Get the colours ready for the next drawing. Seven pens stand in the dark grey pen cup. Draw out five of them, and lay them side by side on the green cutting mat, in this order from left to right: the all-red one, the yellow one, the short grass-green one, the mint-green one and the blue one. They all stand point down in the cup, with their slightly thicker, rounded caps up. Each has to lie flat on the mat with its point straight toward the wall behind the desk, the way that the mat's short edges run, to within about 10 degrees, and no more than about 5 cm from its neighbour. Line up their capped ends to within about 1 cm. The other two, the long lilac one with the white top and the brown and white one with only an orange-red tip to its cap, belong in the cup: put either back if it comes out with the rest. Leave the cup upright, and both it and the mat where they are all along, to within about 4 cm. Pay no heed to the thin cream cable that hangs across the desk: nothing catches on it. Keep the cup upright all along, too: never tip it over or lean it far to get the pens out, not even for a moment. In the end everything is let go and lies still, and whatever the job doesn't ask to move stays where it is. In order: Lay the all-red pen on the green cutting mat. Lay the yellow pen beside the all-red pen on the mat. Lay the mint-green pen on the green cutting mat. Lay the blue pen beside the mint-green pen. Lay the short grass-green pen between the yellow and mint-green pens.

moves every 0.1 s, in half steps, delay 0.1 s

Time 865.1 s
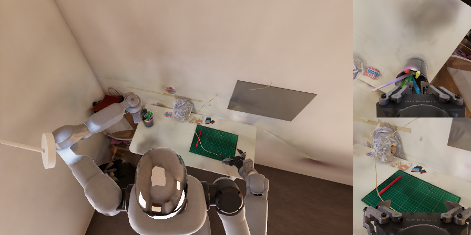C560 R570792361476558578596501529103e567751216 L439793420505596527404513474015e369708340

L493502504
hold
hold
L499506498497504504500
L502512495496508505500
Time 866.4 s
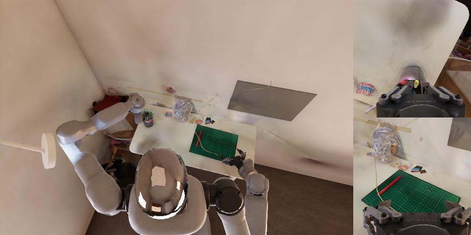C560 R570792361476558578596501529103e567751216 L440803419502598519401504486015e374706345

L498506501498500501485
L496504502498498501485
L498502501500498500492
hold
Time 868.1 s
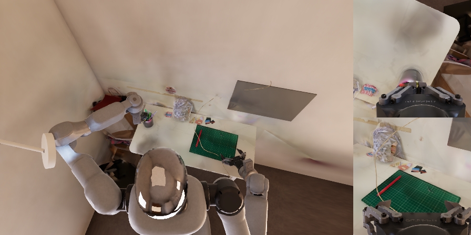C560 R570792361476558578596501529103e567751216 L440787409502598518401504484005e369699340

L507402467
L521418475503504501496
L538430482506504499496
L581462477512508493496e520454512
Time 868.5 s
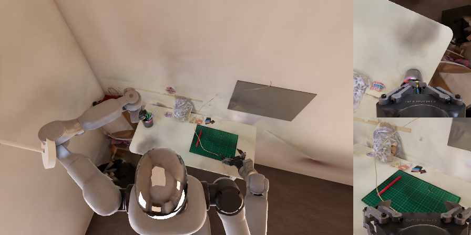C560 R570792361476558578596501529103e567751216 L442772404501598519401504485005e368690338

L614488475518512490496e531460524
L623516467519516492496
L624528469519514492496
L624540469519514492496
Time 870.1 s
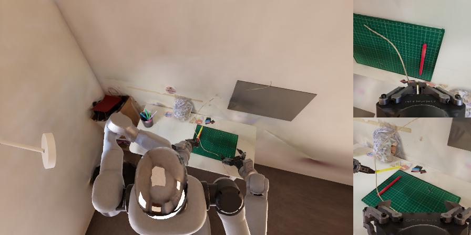C560 R570792361476558578596501529103e567751216 L528808387538570561408527527005e420718364

L520562487
L510556490e503570476
L508554485e494580469
L502550483
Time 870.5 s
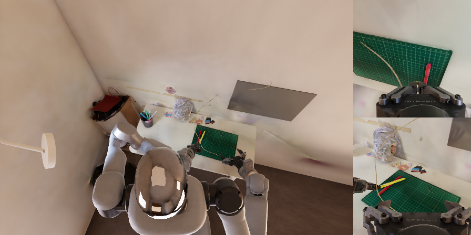C560 R570792361476558578596501529103e567751216 L532822383540568562408528529005e423735360

L502542487
L502528492e495550473
L502520495e483556468
L499512498
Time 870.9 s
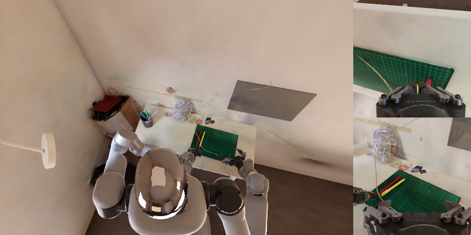C560 R570792361476558578596501529103e567751216 L533828380540568562408528529004e422743356

L499504503
L497502504
L497500504
hold
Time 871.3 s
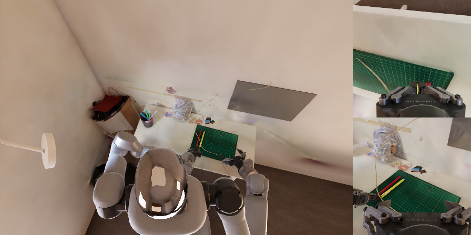C560 R570792361476558578596501529103e567751216 L533829380540568562408528528004e421746354

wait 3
L500500500502500499514
L500498500502500499513
L495488498501504502510e480514488
L491476496502506504500e470512487
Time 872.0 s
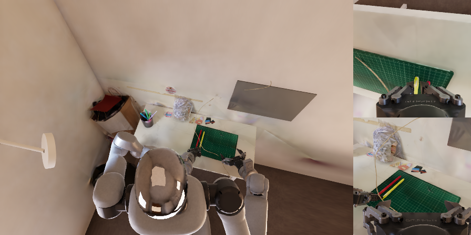C560 R570792361476558578596501529103e567751216 L532828381539568562408527529014e420746354

L481450494505516504500
L476430493508528507500
L463420507511536512500
L459424504513544516500
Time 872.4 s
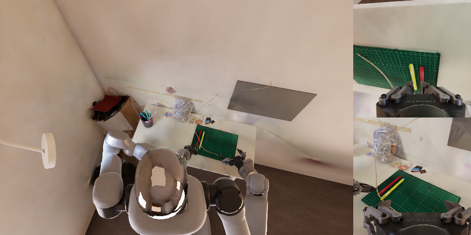C560 R570792361476558578596501529103e567751216 L526817381545568558413519546015e408737355

L451428515514544517500e417400506
L451434518513544520500
L448438526514544522500
L446440530516542521500
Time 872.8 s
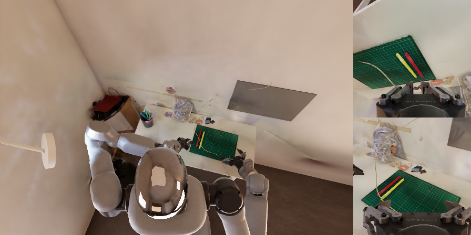C560 R570792361476558578596501529103e567751216 L515803386552570548431501573015e392716355

L440448533515540524500
L440452533514540526500
L440456537514538526500
L438462541513536525500
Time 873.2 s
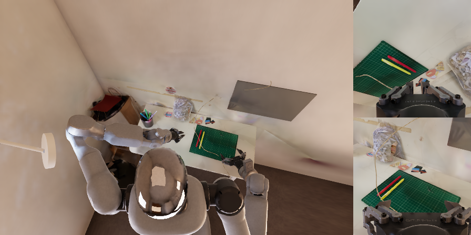C560 R570792361476558578596501529103e567751216 L503793392552575540457483589015e383696351

L437468543512534526500
L436470546511532528500
L438474545511532528500
L436476546511534528500
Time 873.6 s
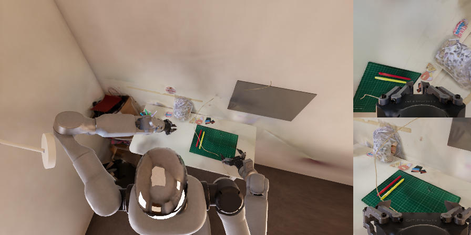C560 R570792361476558578596501529103e567751216 L492788399547581534482471594015e380682347

L432482546512534530500
L432482551512534530500
L433488548508536532500
L431490553509536534500
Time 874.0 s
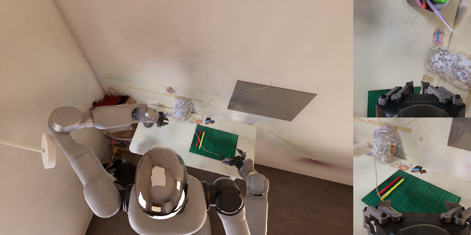C560 R570792361476558578596501529103e567751216 L478784408536589528519464591015e385669345

L431494553509534534500
L429498550507534535500
L431504549505536534500
L434508550505536534500
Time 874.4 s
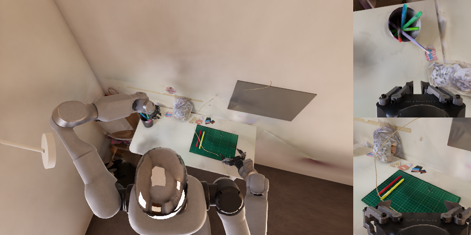C560 R570792361476558578596501529103e567751216 L464784417520595525551468580015e393661346

L434514550505534534500
L435516547503534535500
L437524543501534536500
L441530541500534534500
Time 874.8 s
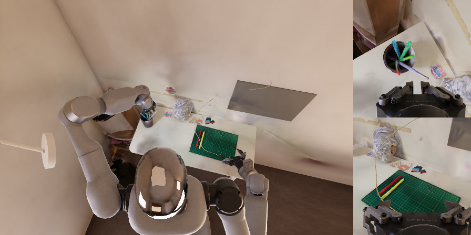C560 R570792361476558578596501529103e567751216 L453786426505597524573480565015e402659350

L450532534500530530500e572498524
L456532528499526528500e575498521
L467526523499522523500
L474522519498518517500
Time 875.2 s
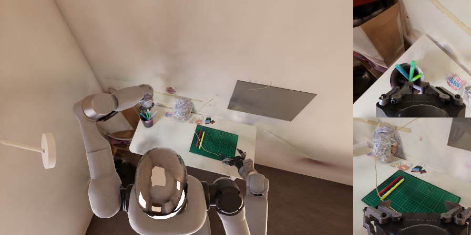C560 R570792361476558578596501529103e567751216 L444792432490596525588497548015e415659354

L481518511498512513500
L488512507499508507500e537498505
L492506502e528492501
L493500499
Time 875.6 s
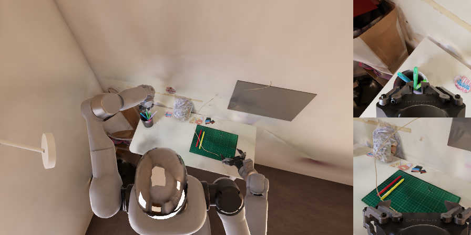C560 R570792361476558578596501529103e567751216 L442795434486596525591503541015e421661356

L496498500
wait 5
L495506512501498502500
L493512524501496502500
L490524528501494502500
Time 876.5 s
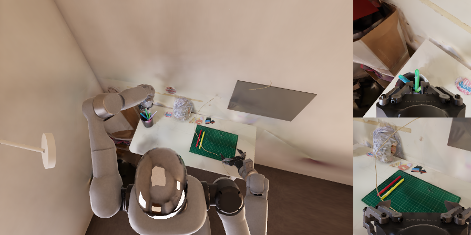C560 R570792361476558578596501529103e567751216 L440796437484595525591504541015e422662357

L488530529503492501500
L489532522
L492528515e517520511
L498518508e520510507
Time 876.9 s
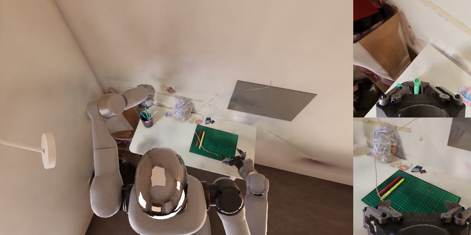C560 R570792361476558578596501529103e567751216 L438802441483595526589504544015e424667360

L498512505
L499506503499500498485
L500504500499500498485
L500502500500500500492
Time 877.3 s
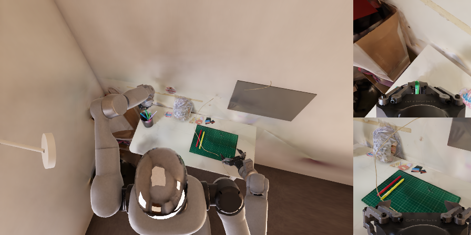C560 R570792361476558578596501529103e567751216 L438803441483595525590504544006e426668360

hold
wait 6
L498490505
L495476512
L489448526
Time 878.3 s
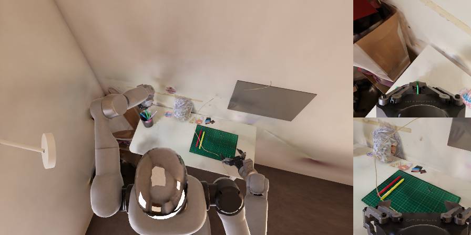C560 R570792361476558578596501529103e567751216 L438802442483595525590505544004e425667360

L485428540
L482410551
L485404552
L487400548
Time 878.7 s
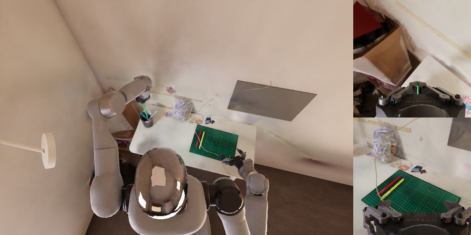C560 R570792361476558578596501529103e567751216 L434787449483595524590505544004e425664358

L490402540
L499416523503496496497
L508426511505494493497
L534436488506484481497e460462472
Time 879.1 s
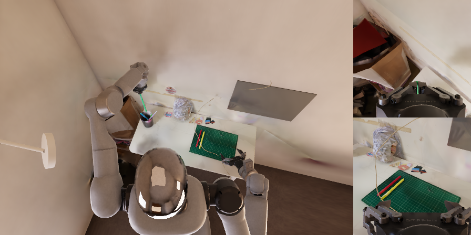C560 R570792361476558578596501529103e567751216 L433772454483595525589503546004e423660356

L554440469508474473497e443454463
L569464456509470466497
L575484445508470464497
L572500440503470464497
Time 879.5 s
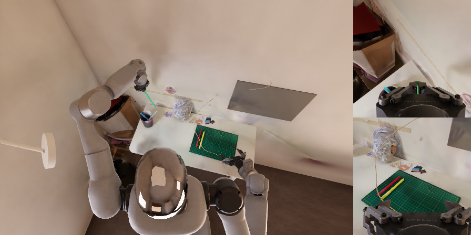C560 R570792361476558578596501529103e567751216 L445762448500595531574479564004e412652349

L577502440503470464497
L578508442502470462497e440502478
L580514438500470462497e439512483
L582522437495470462497
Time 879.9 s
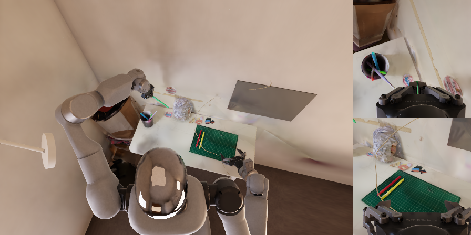C560 R570792361476558578596501529103e567751216 L460763438517592536547460579004e402651344

L584526436494470464497
L580528438494470464497
L581530435492470464497
L581536435487470464497
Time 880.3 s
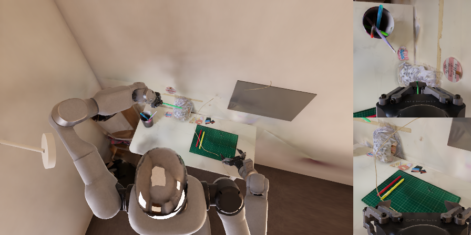C560 R570792361476558578596501529103e567751216 L476768428532586539515455588004e394657344

L584536436487470464497
L584538436485470465497
L583540434484470466497
L582542437483468468497
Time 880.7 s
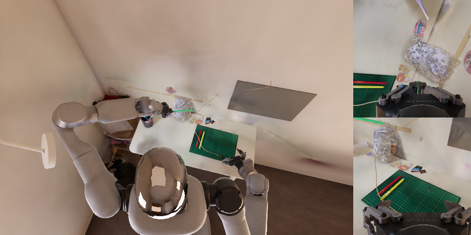C560 R570792361476558578596501529103e567751216 L492776417544580540482464592004e389669348

L581544435481468469497
L584546436479468470497e510586535
L584548436478468471497e519590535
L583548439475466475497
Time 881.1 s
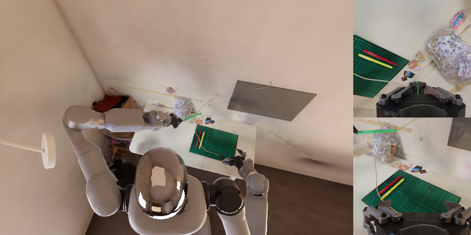C560 R570792361476558578596501529103e567751216 L508786405550576541453484587004e392685355

L581550440474464478497
L581550444475464479497
L577554445474464482497
L573554454476460486497
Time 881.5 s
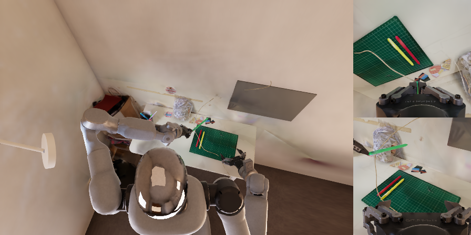C560 R570792361476558578596501529103e567751216 L523798393550577540431508572004e403703361

L571558455474460487497
L566558457475462491497e573602504
L557558467475460496497e572600495
L552558470479466495497
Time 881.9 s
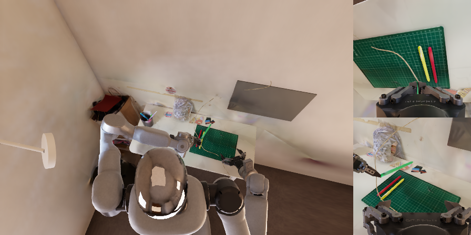C560 R570792361476558578596501529103e567751216 L537810383543581539414523546004e418721363

L544558476483472498497
L530558484487478500497
L527554490491484500497e538564477
L513548495496490502497e521558475
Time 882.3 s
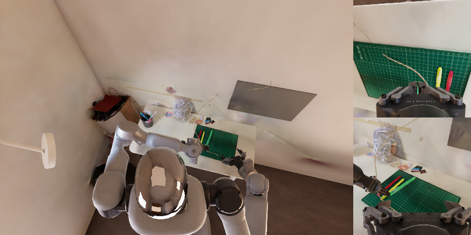C560 R570792361476558578596501529103e567751216 L544822378538585537409528530004e429734361

L508542493
L504526500
L502518499
L500508500e495520491
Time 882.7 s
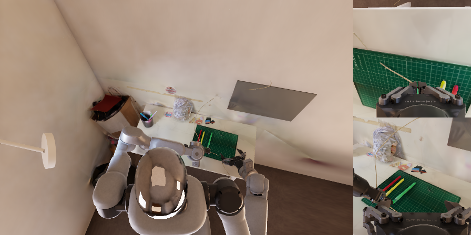C560 R570792361476558578596501529103e567751216 L546828377537585538408527528004e431741358

Le493516492
hold
L498498505
L498498505
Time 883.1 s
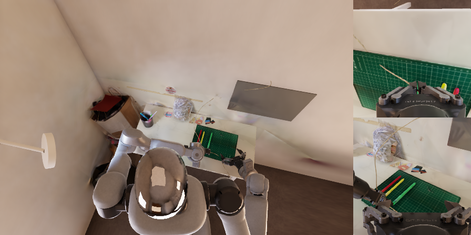C560 R570792361476558578596501529103e567751216 L546829376537585538408527528004e431743357

L498498505
L497498504
hold
hold
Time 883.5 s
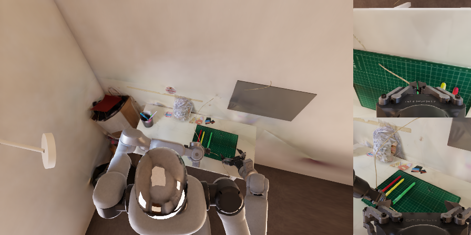C560 R570792361476558578596501529103e567751216 L546829377537585538408527528004e431743357

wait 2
L502498499500500500514
L502498499500500500513
L497486499502502499510
L490472499504504498500e475506496
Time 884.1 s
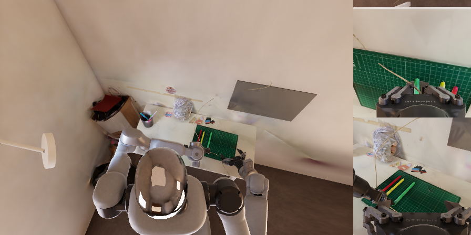C560 R570792361476558578596501529103e567751216 L545828377537585538408527528015e429742357

L472444504511514499500e446490502
L460424501515524499500
L442408515523534501500
L432404521529540503500
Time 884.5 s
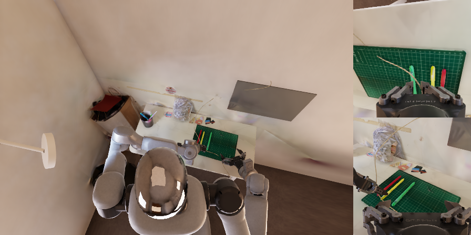C560 R570792361476558578596501529103e567751216 L538816379542581541412524541015e419737358

L415414528530540509500
L410420531528540514500
L403428539525538521500
L400434546522538524500e405410468
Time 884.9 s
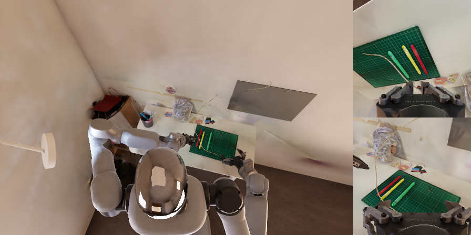C560 R570792361476558578596501529103e567751216 L520799387548576544427506568015e397717358

L395446550520536528500e418410463
L393454554517532532500
L395464555516530534500
L398472555513528536500
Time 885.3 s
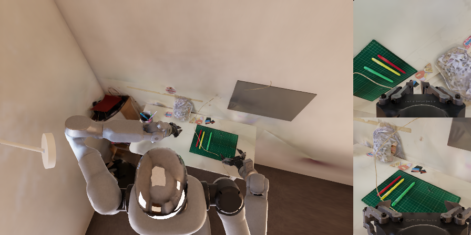C560 R570792361476558578596501529103e567751216 L497787398541580543452479585015e382695350

L405484552507524535500e497396481
L412486552507522533500e515392485
L416494550505522534500
L417500548502520533500
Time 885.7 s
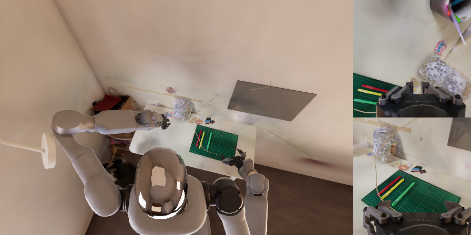C560 R570792361476558578596501529103e567751216 L479784407529587540476467591015e382677347

L419504548499520535500e550416500
L418508549498522538500e571408505
L414510556499524539500
L411518553494524540500
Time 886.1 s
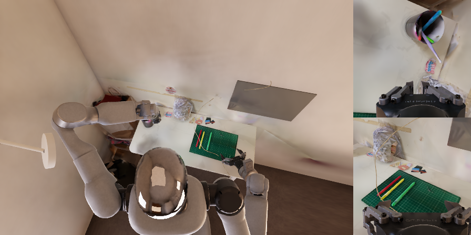C560 R570792361476558578596501529103e567751216 L463786416511593534502465594015e394663347

L418524549492524539500e589462522
L421526552492524541500e594476526
L431528544491524537500
L445532537489520531500
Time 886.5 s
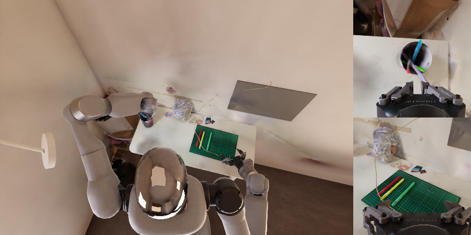C560 R570792361476558578596501529103e567751216 L450791423493596528526475593015e408658351

L458530527491514525500
L469524522493512520500e520534523
L479516516495508512500e497532515
L489512508497504506500
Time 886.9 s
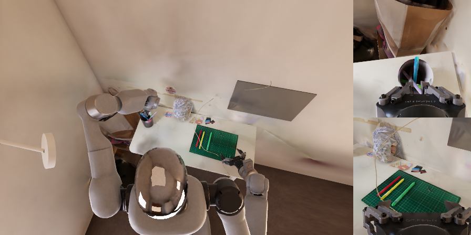C560 R570792361476558578596501529103e567751216 L442796427480595523539486591015e416661356

L496506505
L498504501e495508503
L496504500e492508502
hold
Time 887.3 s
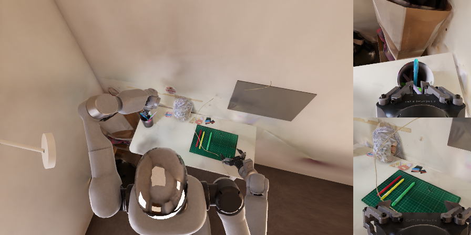C560 R570792361476558578596501529103e567751216 L441797428478595523541488590015e416664357

hold
hold
L491510505504502503500
L481518508505504504500
L473532508507506508500
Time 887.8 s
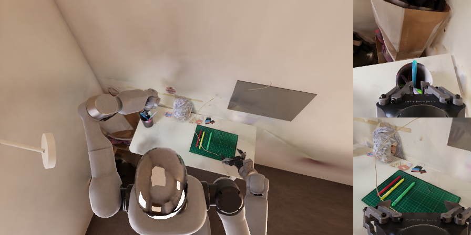C560 R570792361476558578596501529103e567751216 L441798429477594525542487590015e415665357

L471542514509506509500e481536511
L475544509506504506500e477542512
L487540505
L493526513
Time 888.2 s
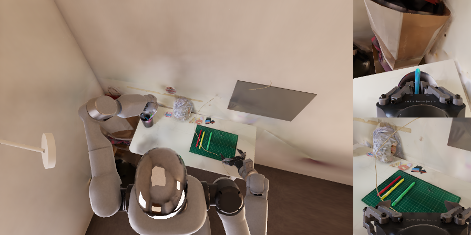C560 R570792361476558578596501529103e567751216 L435807432474592529545485588015e413671359

L493520513
L493514508
L494510506
L497504504501502502485
